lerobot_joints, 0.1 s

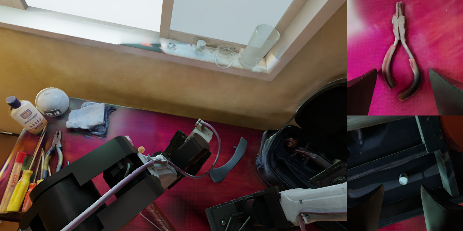R joints -96 89 25 6 -12 -18, -5 -562 102, 15 -55 -82, -96 -28 1, 53. L joints -67 140 75 19 -10 -10, 223 -188 19, 42 -55 -72, -80 -60 -1, 77. Camera 57 5 686, 43 -26 -87, -28 -95 15
{"right_j1.pos": -95.7, "right_j2.pos": 88.6, "right_j3.pos": 25.4, "right_j4.pos": 6.3, "right_j5.pos": -11.7, "right_j6.pos": -18.4, "right_grip.pos": 61, "left_j1.pos": -67.3, "left_j2.pos": 140.1, "left_j3.pos": 74.5, "left_j4.pos": 18.5, "left_j5.pos": -10.0, "left_j6.pos": -10.1, "left_grip.pos": 89}

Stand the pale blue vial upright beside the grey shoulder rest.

{"right_j1.pos": -95.5, "right_j2.pos": 90.0, "right_j3.pos": 25.4, "right_j4.pos": 6.7, "right_j5.pos": -11.1, "right_j6.pos": -17.9, "right_grip.pos": 51, "left_j1.pos": -67.3, "left_j2.pos": 139.9, "left_j3.pos": 74.3, "left_j4.pos": 18.4, "left_j5.pos": -10.1, "left_j6.pos": -10.1, "left_grip.pos": 83}
